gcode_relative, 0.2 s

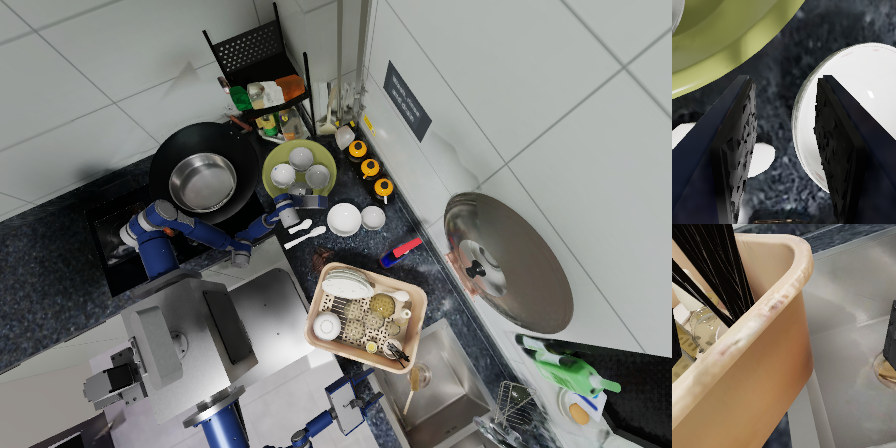R 386 -399 170, 93 -1 -36, -11 -95 -28, 86. L 509 296 170, 40 8 -92, 80 -52 30, 23. Camera 391 -93 1353, 12 23 -97, 89 -46 0

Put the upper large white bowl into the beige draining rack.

T1 G91 G1 X-0.9 Y1.9 Z-0.9 A0.2 B0.1 C0.0 S86.0
T2 G91 G1 X1.0 Y-2.3 Z-2.7 A0.0 B0.0 C0.0 S23.0
